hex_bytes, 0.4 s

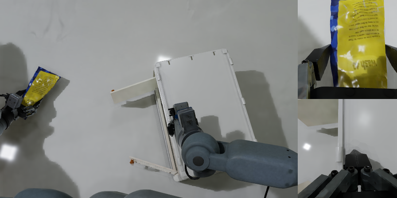R 88 1180 234, -13 87 48, 96 0 26, 0. L -452 1405 363, 39 62 68, 87 -1 -49, 75. Camera 1463, 0 97 24, 100 0 0

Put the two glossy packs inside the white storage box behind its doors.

8048007FA800800800FFF7FA8138017FB7FA808A91
